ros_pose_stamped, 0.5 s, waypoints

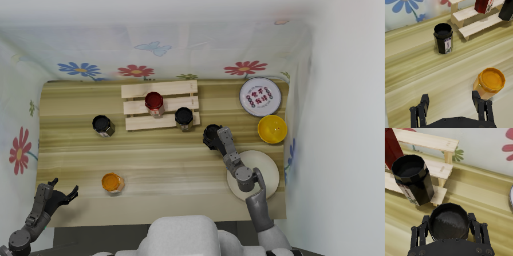R 447 -94 130, 78 36 -51, 42 -91 0, 65. L 254 442 205, 75 -29 -59, -37 -93 0, 72. Camera 129 -7 1502, 24 0 -97, -3 -100 0
right_pose: {position: {x: 0.4474, y: -0.0940, z: 0.1296}, orientation: {x: -0.849, y: -0.186, z: -0.483, w: 0.106}}
right_gripper: {position: 0.0651}
left_pose: {position: {x: 0.2539, y: 0.4415, z: 0.2048}, orientation: {x: 0.877, y: -0.167, z: 0.443, w: 0.082}}
left_gripper: {position: 0.0724}

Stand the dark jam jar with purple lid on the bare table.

right_pose: {position: {x: 0.3754, y: -0.0139, z: 0.1246}, orientation: {x: -0.813, y: -0.299, z: -0.469, w: 0.173}}
right_gripper: {position: 0.0439}
